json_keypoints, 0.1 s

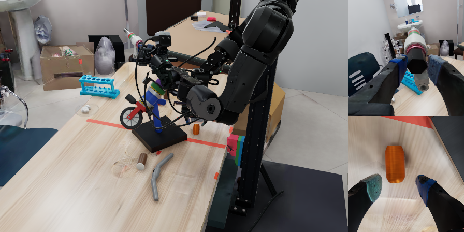R 218 -55 27, 7 -6 -100, 97 25 5, 40. L 397 -29 309, 74 -66 15, -62 -75 -22, 24. Camera -55 1004 776, 27 -79 -55, -95 -32 0
{"right": {"points": [209.8, -48.3, 146.2, 188.9, -63.0, 25.1, 247.0, -47.9, 28.2]}, "left": {"points": [308.3, 49.8, 290.3, 383.1, -45.5, 303.7, 410.3, -12.8, 313.5]}}

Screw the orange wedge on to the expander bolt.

{"right": {"points": [208.2, -48.8, 137.5, 187.7, -63.8, 16.5, 244.9, -48.6, 19.4]}, "left": {"points": [308.3, 49.7, 290.3, 390.6, -36.7, 306.3, 403.0, -21.7, 310.7]}}
